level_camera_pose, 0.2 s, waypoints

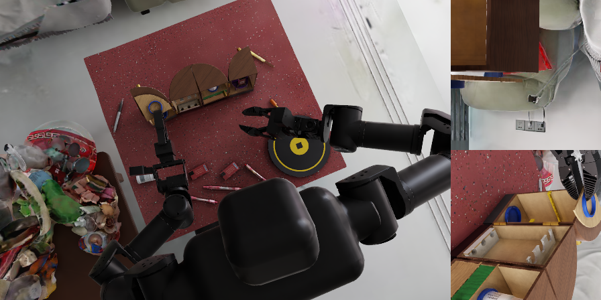R 62 1149 253, -86 47 21, 24 0 97, 39. L -219 1139 271, -21 -1 98, 0 -100 -1, 9. Camera 1349, 0 99 13, 100 0 0
R515787313414547521524500597039 L445785318479499598500400499009

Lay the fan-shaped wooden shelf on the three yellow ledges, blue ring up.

L450784311479499598500400499000
